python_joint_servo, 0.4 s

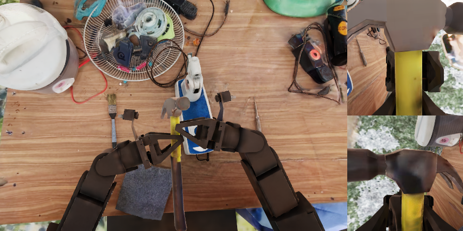R joints -11 16 23 -101 -103 -1 51, 381 4 209, 22 97 7, 26 1 -96, 42. L joints 6 -18 -24 106 102 1 -47, 356 9 194, 28 -96 5, -25 -2 97, 25. Camera 298 54 716, 22 -7 -97, -5 -100 6
right.servo_j([-0.195, 0.277, 0.400, -1.769, -1.803, -0.019, 0.893])
right.gripper.move(0.042)
left.servo_j([0.101, -0.314, -0.413, 1.845, 1.773, 0.013, -0.825])
left.gripper.move(0.025)

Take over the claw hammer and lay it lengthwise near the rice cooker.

right.servo_j([-0.194, 0.380, 0.357, -1.816, -1.808, -0.091, 0.927])
left.servo_j([0.084, -0.518, -0.313, 1.937, 1.807, 0.149, -0.884])
left.gripper.move(0.000)
